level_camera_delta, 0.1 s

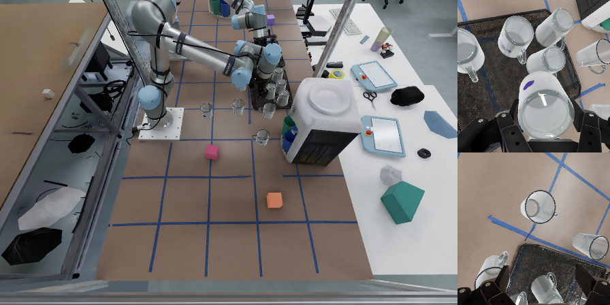R 137 811 837, -12 95 30, -41 -32 86, 87. L 200 843 1067, 17 87 -45, -33 -38 -86, 66. Camera 1004, -2 88 48, 100 2 0

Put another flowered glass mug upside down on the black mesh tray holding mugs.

R505507478484483489501 L520514504520508504460
